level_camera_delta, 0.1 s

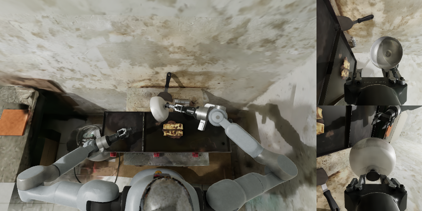R 75 1002 407, -85 38 37, -48 -85 -24, 39. L -119 1110 296, 91 -4 41, -6 -100 4, 54. Camera 1326, 2 93 38, 100 -2 0

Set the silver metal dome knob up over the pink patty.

R507504492506494490461 L490508468500506508499
